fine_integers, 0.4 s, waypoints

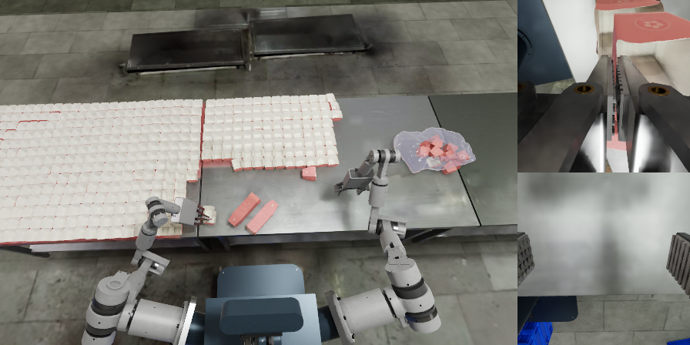R 445 -417 128, -4 -1 -100, -1 -100 1, 81. L 360 232 114, 8 -37 -93, 98 -15 15, 2. Camera 27 0 1256, 43 -1 -90, -4 -100 -1
44478,-41738,12776,31290,-191,-610,8060,36003,23179,11405,21437,17819,-2531,176

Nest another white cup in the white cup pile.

44472,-41733,12774,31289,-183,-628,8060,35244,23002,9660,21569,17784,-2487,296
